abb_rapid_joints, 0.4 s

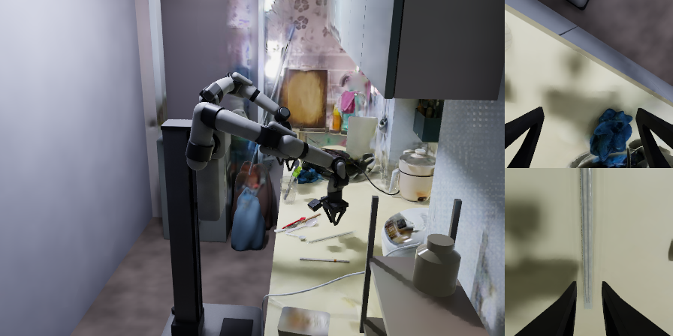R joints -78 15 -88 -51 -90 -62 6, 538 -136 70, 4 1 -100, -49 87 -1, 23. L joints -99 74 -111 -95 -28 -43 -42, 333 343 121, 0 0 -100, -50 87 1, 89. Torso joints 609. Base. Camera 375 -1774 882, -9 93 -34, 100 10 0
T_ROB_R: MoveAbsJ [-78.2,15.3,-88.1,-51.5,-90.0,-61.7,6.1], vmax, fine, tool0;
T_ROB_R: g_MoveTo 23.4;
T_ROB_L: MoveAbsJ [-98.7,74.1,-110.9,-94.8,-27.9,-42.9,-41.6], vmax, fine, tool0;
T_ROB_L: g_MoveTo 89.1;
Set_torso [608.9];
Set_base [0.0,0.0,0.0];

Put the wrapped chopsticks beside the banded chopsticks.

T_ROB_R: MoveAbsJ [-76.5,13.6,-87.9,-48.0,-93.1,-62.3,8.2], vmax, fine, tool0;
T_ROB_R: g_MoveTo 24.9;
T_ROB_L: g_MoveTo 90.0;
